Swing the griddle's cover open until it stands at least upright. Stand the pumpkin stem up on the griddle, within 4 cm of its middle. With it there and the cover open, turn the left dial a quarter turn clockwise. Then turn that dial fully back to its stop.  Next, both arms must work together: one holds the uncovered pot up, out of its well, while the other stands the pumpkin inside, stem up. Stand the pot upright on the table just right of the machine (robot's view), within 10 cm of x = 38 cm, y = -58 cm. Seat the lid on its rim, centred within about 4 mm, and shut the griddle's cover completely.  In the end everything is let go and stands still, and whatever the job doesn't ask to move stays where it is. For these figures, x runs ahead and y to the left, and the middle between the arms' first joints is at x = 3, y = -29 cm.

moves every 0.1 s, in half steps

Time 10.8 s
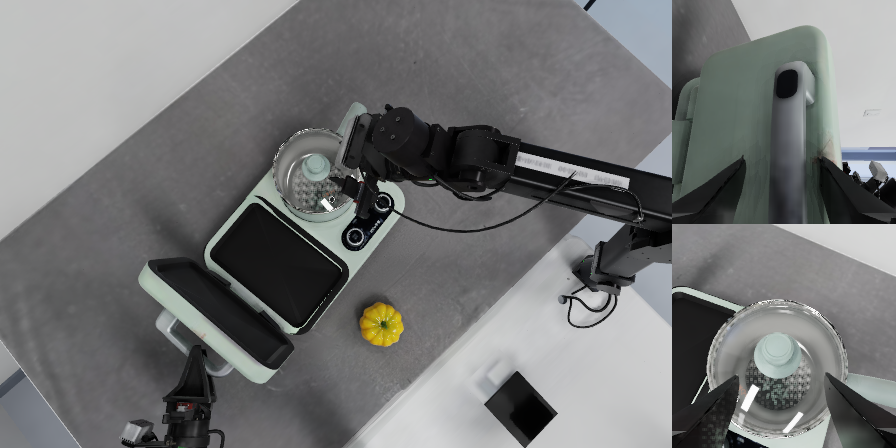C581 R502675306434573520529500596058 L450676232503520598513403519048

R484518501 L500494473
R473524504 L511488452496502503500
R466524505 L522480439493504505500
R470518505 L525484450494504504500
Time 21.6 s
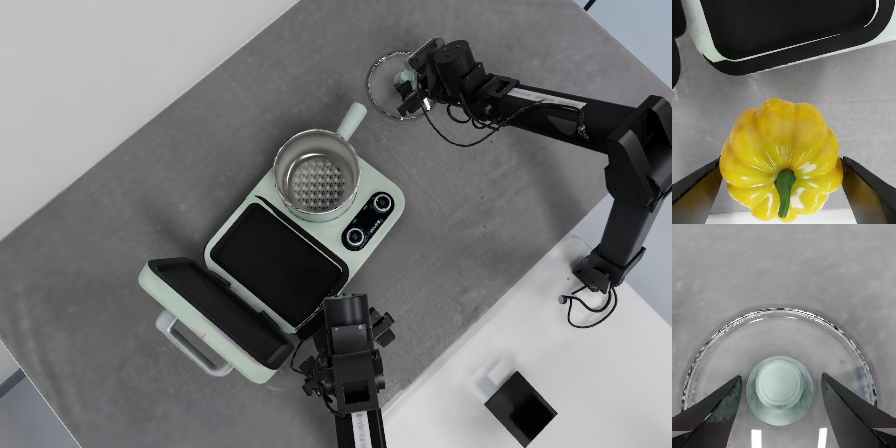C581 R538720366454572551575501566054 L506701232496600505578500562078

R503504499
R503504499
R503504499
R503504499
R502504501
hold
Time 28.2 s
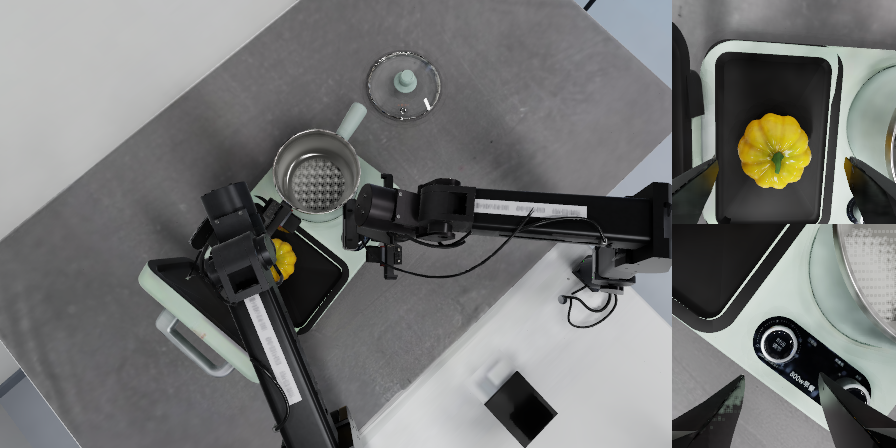C581 R517701280470595500502500600050 L470689273489598517558492581087

L501506503
L498506504
L500506504
L500506504
L498506504
L500506504
R494508499 L500506504
R487516498499498502500 L500504504
R479530496499494502500 L500506504
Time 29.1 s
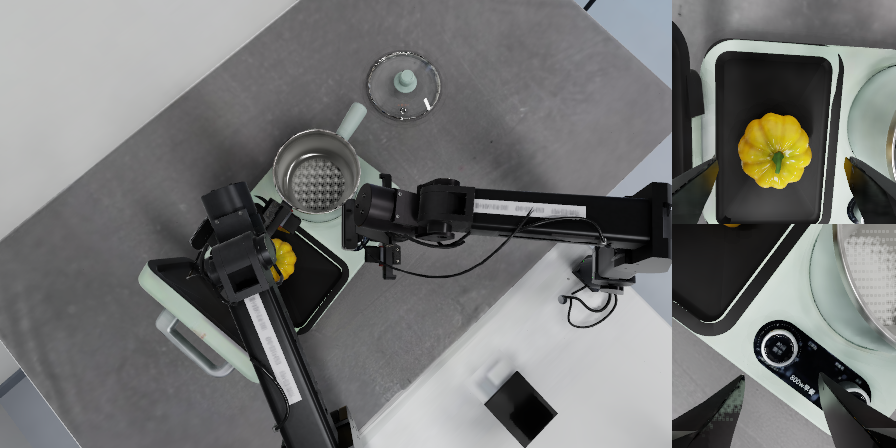C581 R516702280469595500501501600050 L470689272489598517558492581087

R477538497499494502500 L500506504
R481536497 L498506504
R485528499 L498504504
R489526499 L500506504
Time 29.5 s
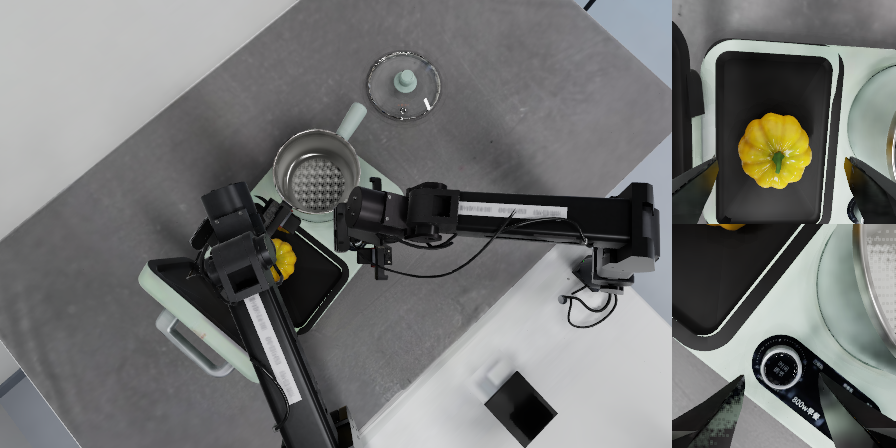C581 R513706280468595499499501600050 L470689272489598517558492581087

R492526498 L500506504
R492524498 L500504504
R492522498 L500504504
R495522497 L500504504
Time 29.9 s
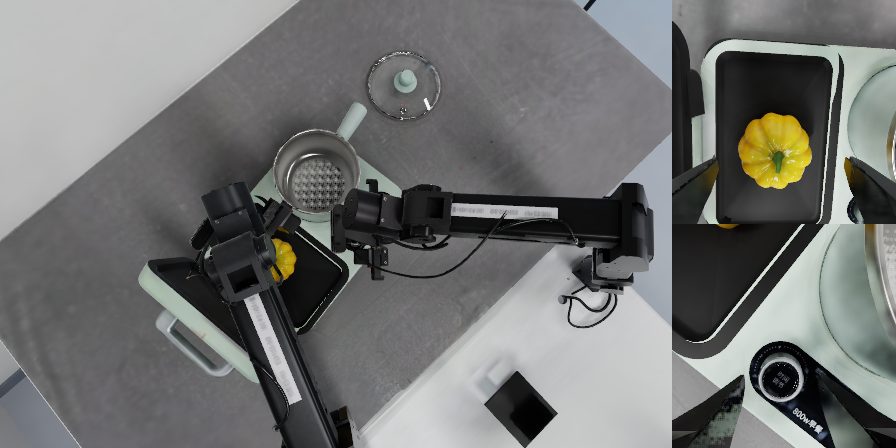C581 R511709280468595499499501600050 L470689272489598517558492581087

R495524497 L500504504
R496520498 L500504504
R496514498500498500494 L500506504
R498510499500498500494 L500506504
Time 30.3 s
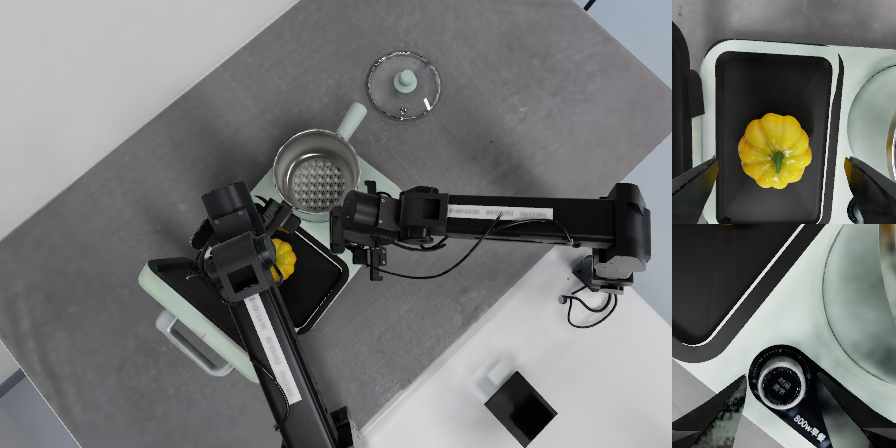C581 R511711280468595499499501600046 L470689272489598517558492581087

R498508499500500500488 L500504504
R500508500501500498488 L500504504
R500508500501500498488 L501504503
R500508500501500498488 L501504503
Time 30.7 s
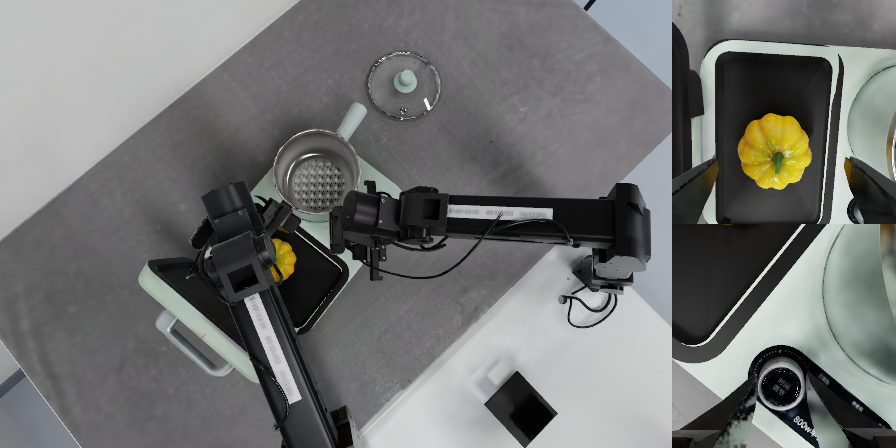C581 R511711280468595499498500600033 L470689273489598517558492581087

R501508498500500500488 L501504503
R501508498501500498494 L500504504
R498508499500500500494 L500504504
R500508500501516498494 L499504502
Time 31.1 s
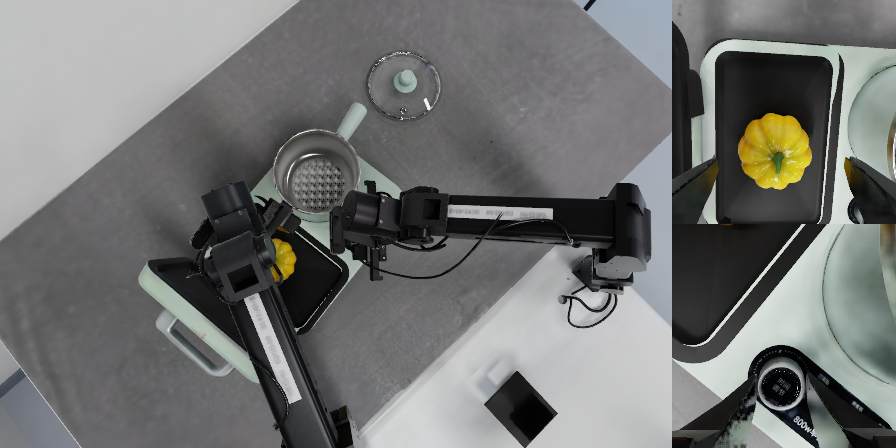C581 R511711280468595499499500600033 L470689273489598517558493581087

R500508500501534498504 L501502503
R500508500498544499500 L500502504
R500508500500546500500
R500508500500546500500
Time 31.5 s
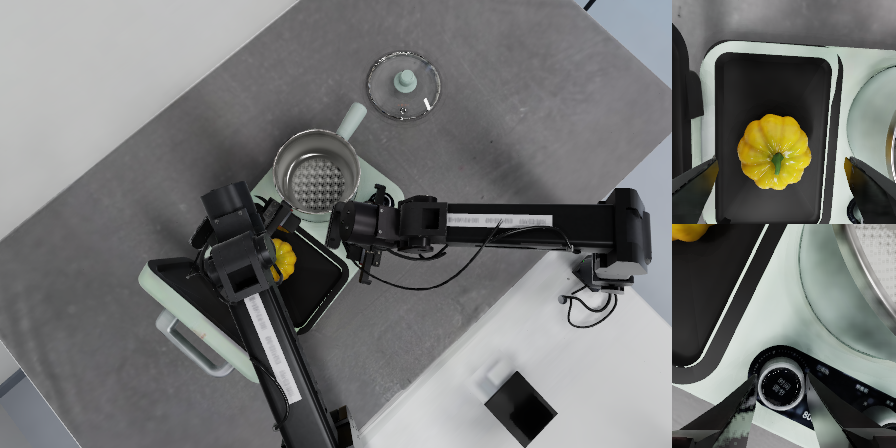C581 R511711280469595508524500597033 L469689273489598517558492581087

R500508500500546500500 L499504502
R500508500501546498500 L501504503
R500508500501546498500
R502508501501546498500
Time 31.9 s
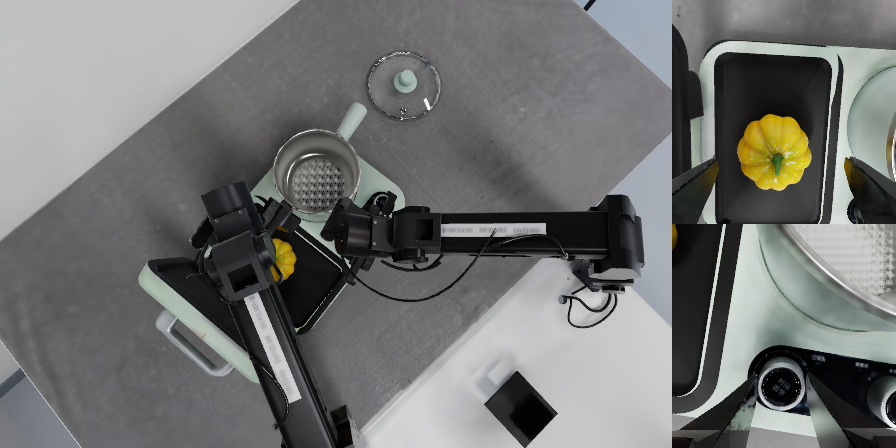C581 R511711280473595516551500586033 L469689273489598517558492581087

R502508501500546500500
R502508501501546498500
R502508501501548498500
R502508501503548499500
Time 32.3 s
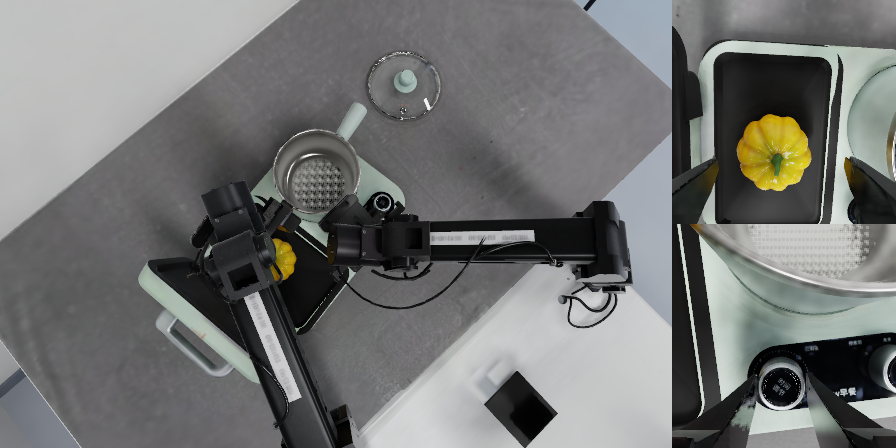C581 R511711280479595523574500568033 L470689273489598517558493581087

R501508503503546499500
R503508504503546499500
R504508502503546499500
R503508504503546499500
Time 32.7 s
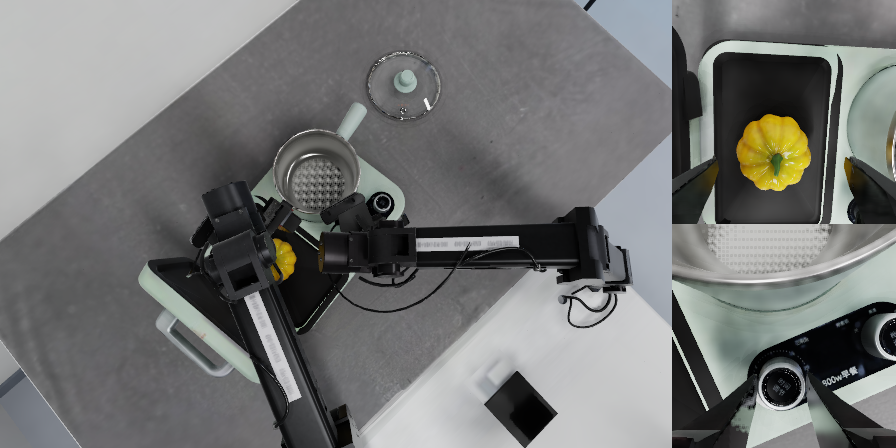C581 R511711280487595528590499544033 L470689273489598517558493581087

R503508504503546499500
R504508502505546498500
R504508502505546498500
R504508502505546498500
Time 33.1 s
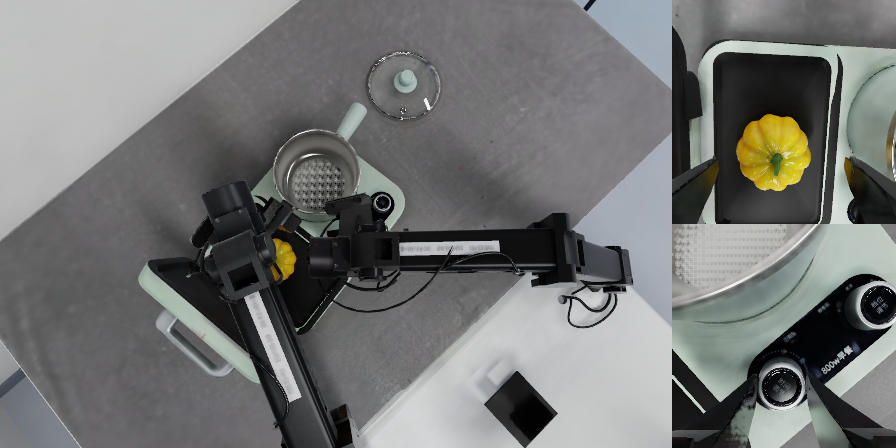C581 R511711280495595531598499520033 L470689273489598517558493581087

R504506502503546499500
R504508502503528499500
R504508502503512499500
R501508503503506499500
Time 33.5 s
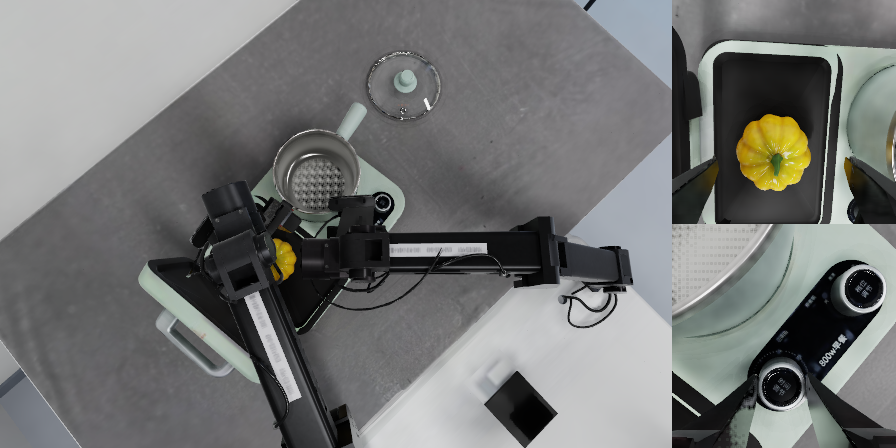C581 R511711280501595532600499502033 L470689273489598517558493581087

R501506503
R501506503
R501508503
R501508503
R501508503
R501508503
R501508503
R501506503
R501508503
R501508503
R501506503503486499500
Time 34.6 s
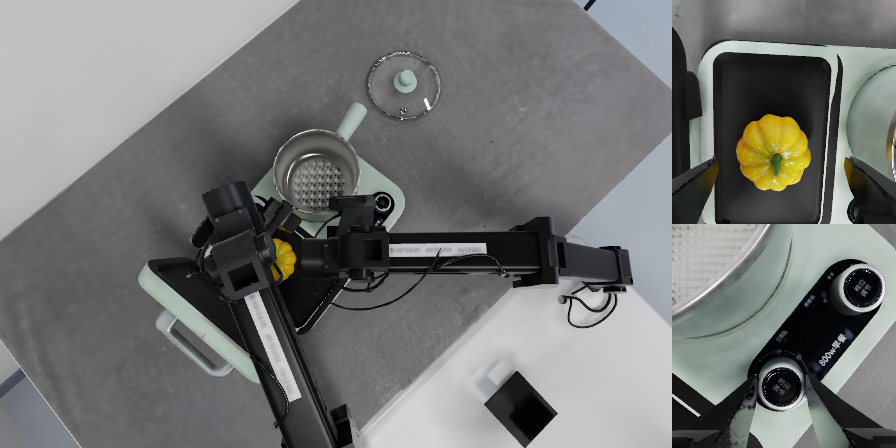C581 R511711280500595533600499502033 L470689273489598517558492581087

R501508503504470497500
R499508502503460499500
R499508502503458499500
R499508502501458498500
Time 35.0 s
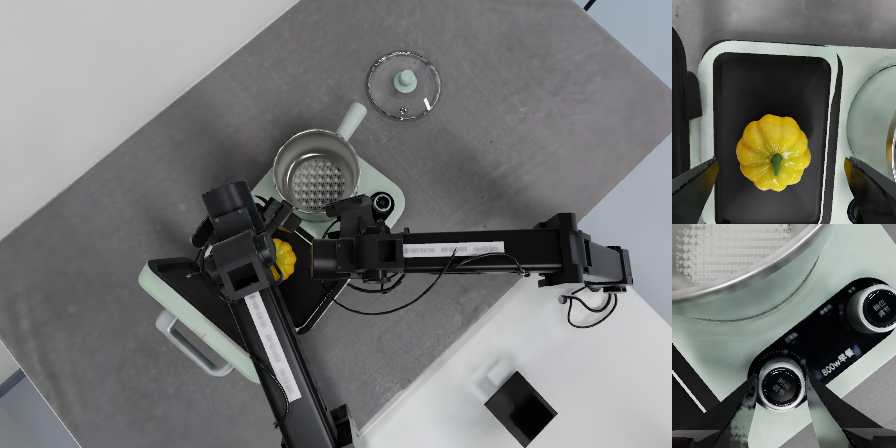C581 R511711280492594532597500526033 L470689273489598517558492581087

R499508502502458496500
R499508502499456497500
R499508502501456498500
R497508501501456498500
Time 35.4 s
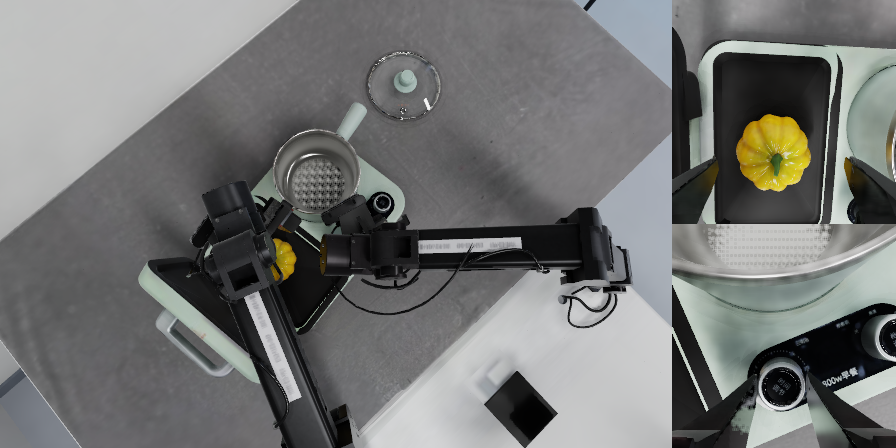C581 R511711280484594529588500548033 L470689273489598517558492581087

R500508500501456498500
R500508500499456497500
R500508500499456497500
R500508500499456497500
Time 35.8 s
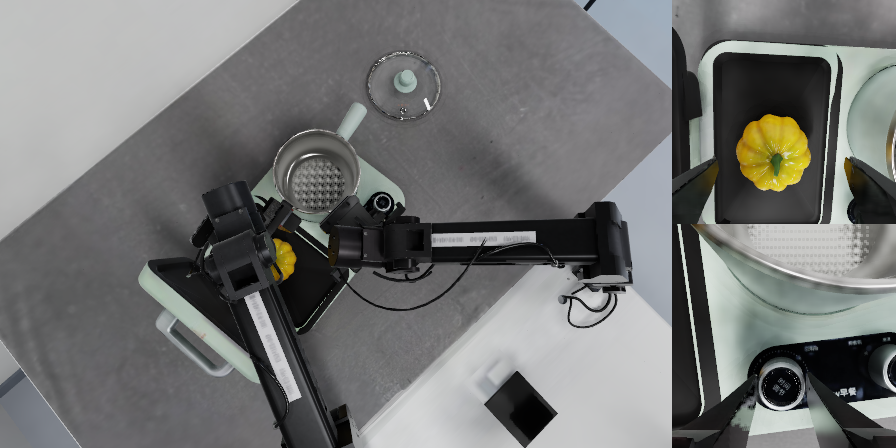C581 R511711280476594523569500573033 L470689273489598517558492581087

R498508499501456498500
R498508499501456498500
R498508499501456498500
R498508499501456498500
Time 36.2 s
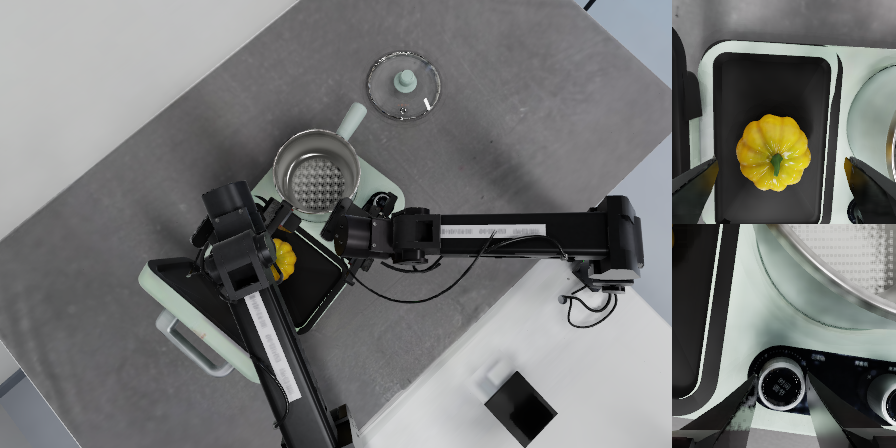C581 R511711280472595515547500588033 L470689273489598517558492581087

R499508497500456500500
R499508497500456500500
R498508499500456500500
R498508499501456498500
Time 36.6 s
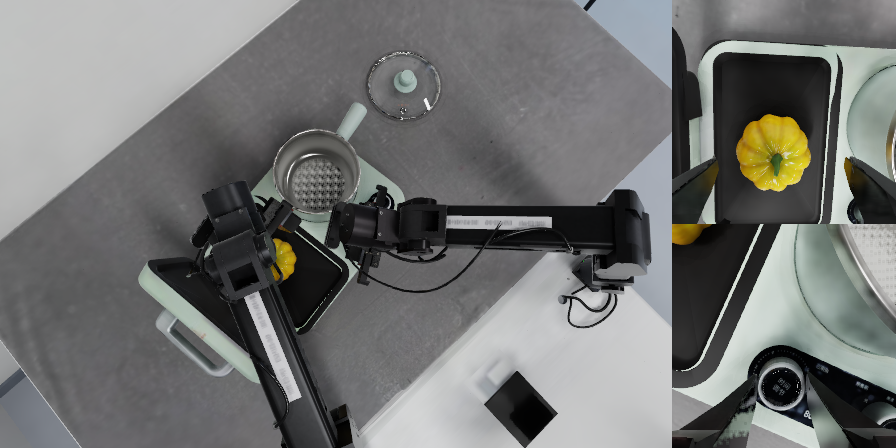C581 R511711280469595508524500597033 L470689273489598517558492581087

R499508497500456500500
R499506497500456500500
R499508497498454499500
R499508497498470499514
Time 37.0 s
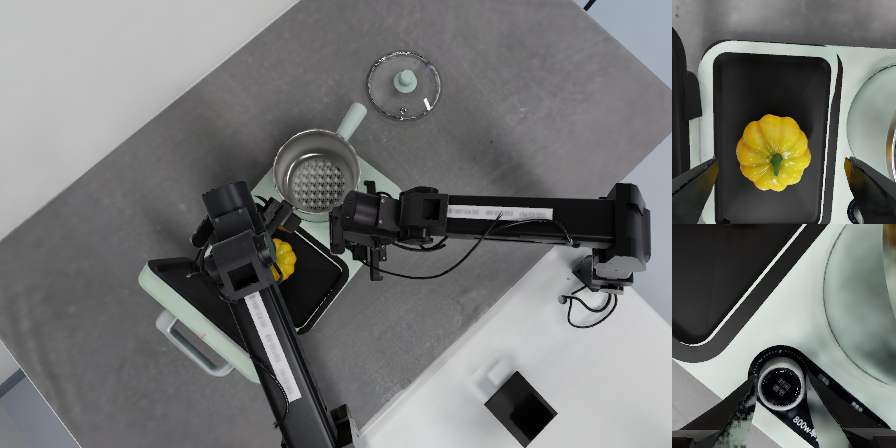C581 R511711280468595498495500600035 L470689273489598517558492581087

R499508497498486499514
R501506498501496498508
R500504500
R500504500
